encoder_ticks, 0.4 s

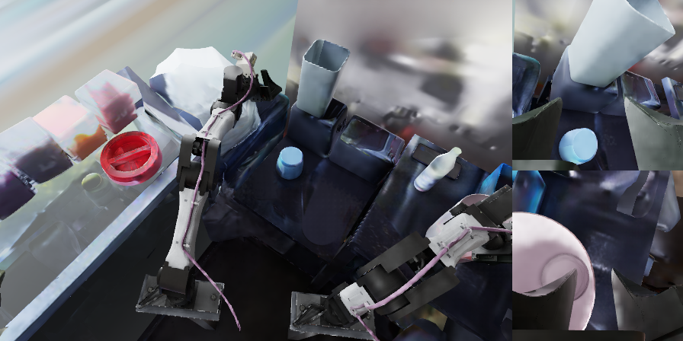R joints -54 86 63 -23 37 36, 156 -571 424, -16 -81 -57, -97 24 -5, 40. L joints -7 148 125 14 30 -26, 681 30 402, 79 -60 -15, -46 -73 51, 73. Camera -124 14 1181, 51 3 -86, 11 -99 2
1434,3028,2768,1788,2473,2453,40,1971,3737,3467,2204,2393,1753,73

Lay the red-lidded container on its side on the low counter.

1429,3026,2770,1788,2449,2452,40,1971,3740,3470,2200,2395,1755,73
